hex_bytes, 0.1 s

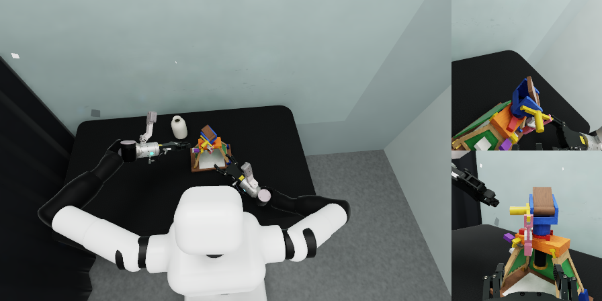R -20 1086 571, -72 -9 69, 69 1 72, 71. L -176 995 606, 83 41 38, 56 -57 -60, 24. Camera 1238, 0 87 50, 100 0 0

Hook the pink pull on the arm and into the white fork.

8068007DF800800800019800800800800800800A87
